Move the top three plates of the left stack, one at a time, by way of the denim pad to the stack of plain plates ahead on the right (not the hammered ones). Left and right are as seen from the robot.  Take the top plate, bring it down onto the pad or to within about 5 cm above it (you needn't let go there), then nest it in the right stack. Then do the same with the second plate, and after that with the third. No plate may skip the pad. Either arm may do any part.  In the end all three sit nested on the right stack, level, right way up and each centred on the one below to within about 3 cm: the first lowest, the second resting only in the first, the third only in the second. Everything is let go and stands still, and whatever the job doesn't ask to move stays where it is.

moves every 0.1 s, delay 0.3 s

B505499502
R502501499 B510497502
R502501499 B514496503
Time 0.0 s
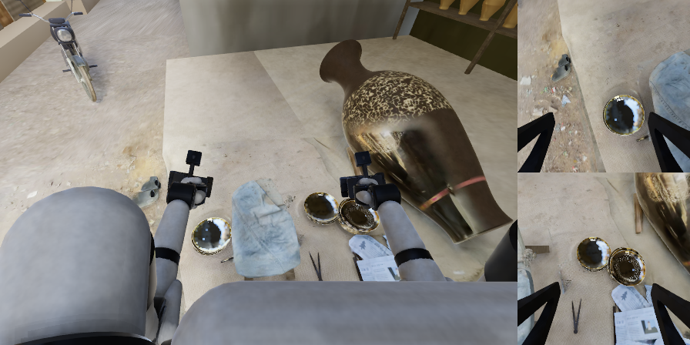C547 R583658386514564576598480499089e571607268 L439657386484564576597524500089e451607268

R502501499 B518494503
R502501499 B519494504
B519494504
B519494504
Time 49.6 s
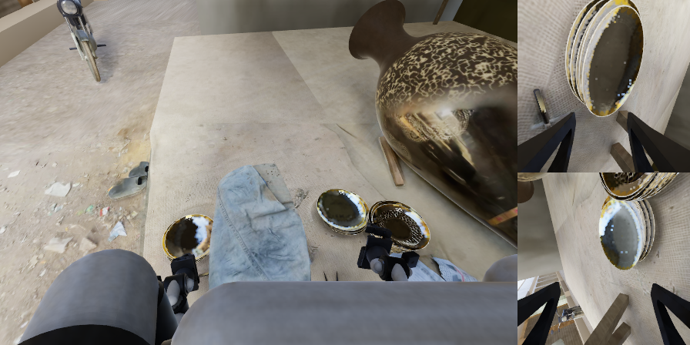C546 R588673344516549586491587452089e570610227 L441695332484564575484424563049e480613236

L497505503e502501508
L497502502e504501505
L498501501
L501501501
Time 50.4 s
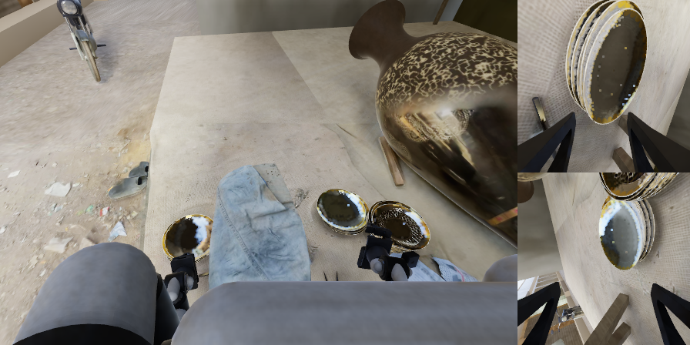C546 R588673344516549586491587452089e570610227 L440698334483565574485424563049e479613240

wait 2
L500510508498500501500
L500518515497500502500
L497515517
L496509516
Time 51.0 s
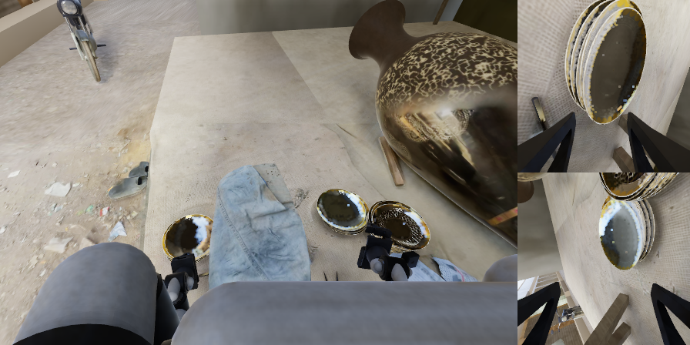C546 R588673344516549586491587452089e570610227 L440700334484566574486424564049e478613242

L497507511
L496506507
L495502507
L495501507
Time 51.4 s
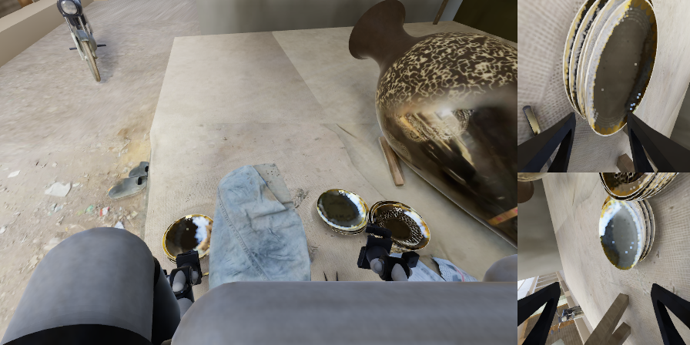C546 R588673344516549586491587452089e570610227 L440705339483566573486425565049e476612250

L495500506
L496501505
L495500504
L495500504
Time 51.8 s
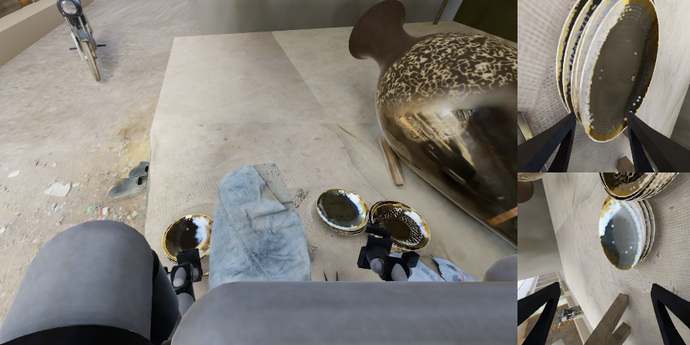C546 R588673344516549586491587452089e570610227 L440706342484566573486425565049e474612253

L496500505
L496500505
L495499506
L494499506
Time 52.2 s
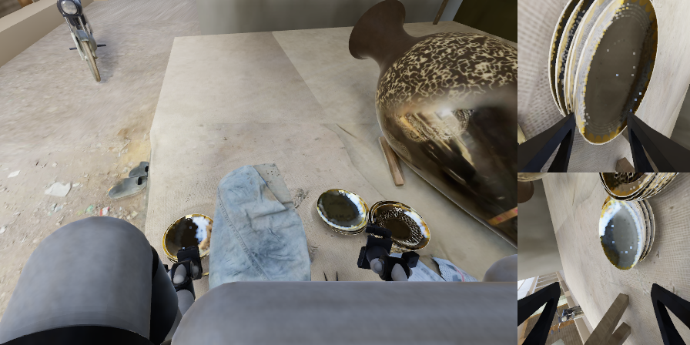C546 R588673344516549586491587452089e570610227 L440706344484566573486425565049e473611255

L495502504
L495505503e499498511
L496504502e500498509
L497502504
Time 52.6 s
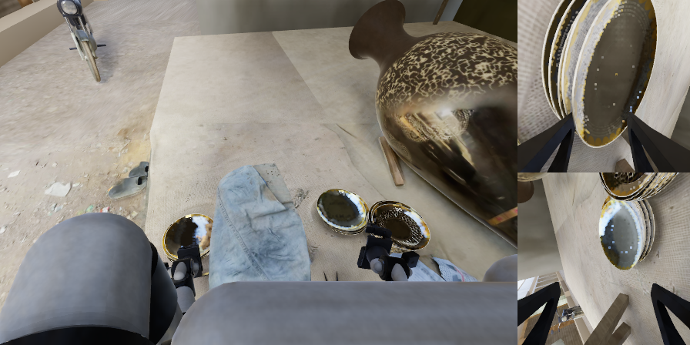C546 R588673344516549586491587452089e570610227 L440706346484567573486425565049e472611258

L500504505
L499503504
L498502502
L497501500
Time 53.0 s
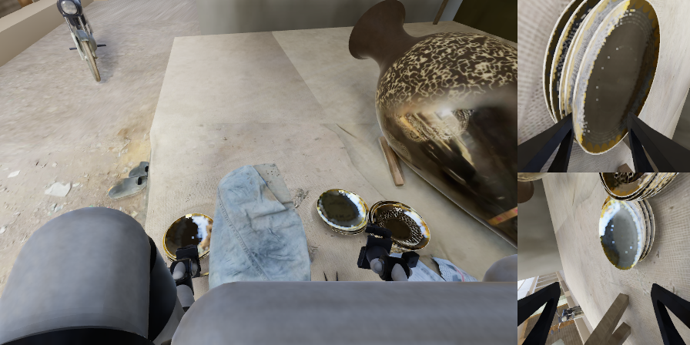C546 R588673344516549586491587452089e570610227 L438708346483566573487425565049e471610261

L497501499
L497501499
L497501499
L497501499
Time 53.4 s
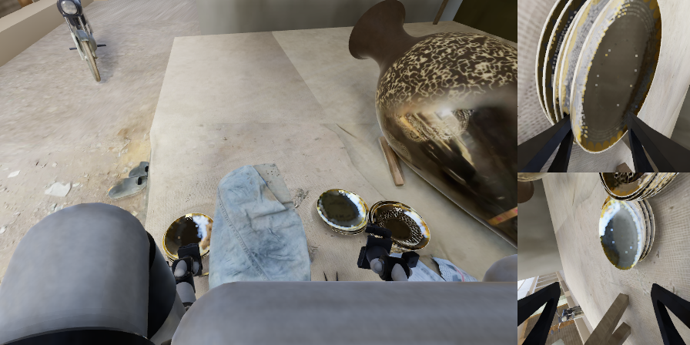C546 R588673344516549586491587452089e570610227 L439708347483566573486425565049e471609263

hold
hold
hold
hold
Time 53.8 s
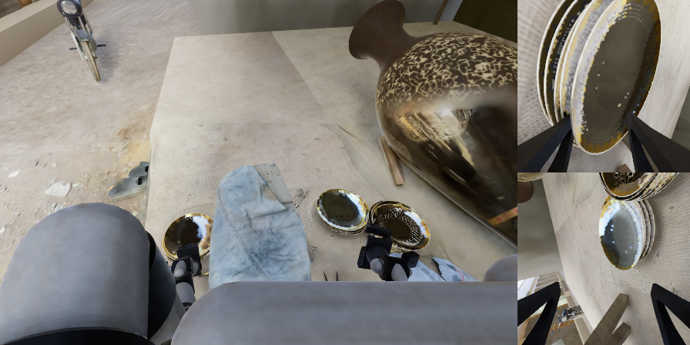C546 R588673344516549586491587452089e570610227 L438708347483566573487425565049e471609263

L501501499500500500460
L501501499501500501460
L501500498501500501463
L500498500502500501484
L501498500503500501500
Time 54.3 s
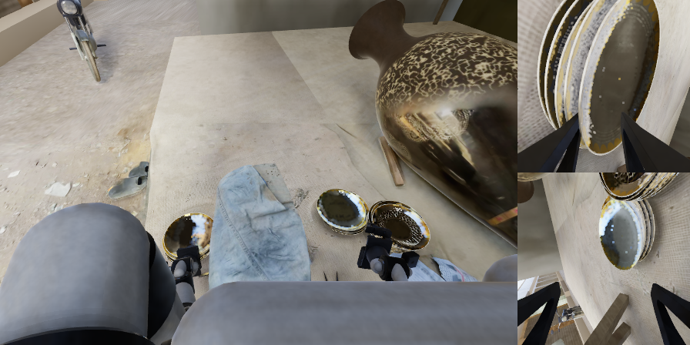C546 R588673344516549586491587452089e570610227 L438708347483566573487425565026e471609263

L501498499504500501500
L496494495505500500500
L491492491505500499498
L490484491507500499498
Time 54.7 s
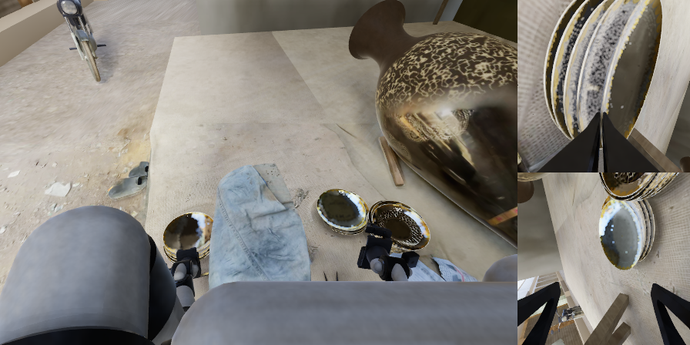C546 R588673344516549586491587452089e570610227 L437708346481564574488423563002e471610261

L488477493508500501498
L488469496507501501498
L491466497506502500498
L491465497505503500498
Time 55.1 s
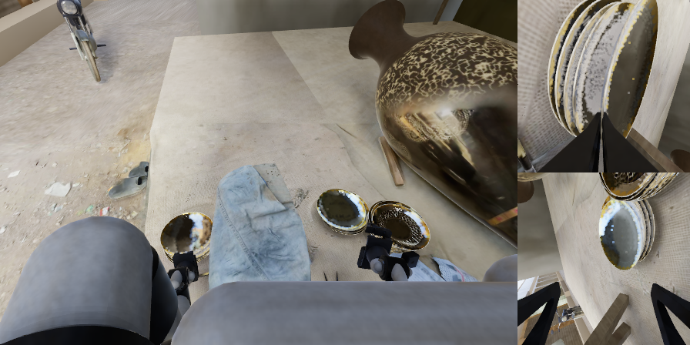C546 R588673344516549586491587452089e570610227 L436704343482559579488419558001e473611254

L492467497504503500498
L495481498
L496493499
hold
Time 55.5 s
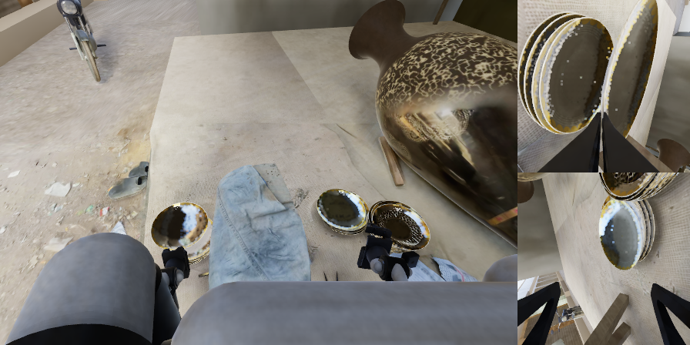C546 R588673344516549586491587452089e570610227 L432689342485552584491414551001e475613244

hold
hold
L499499501
L499499501
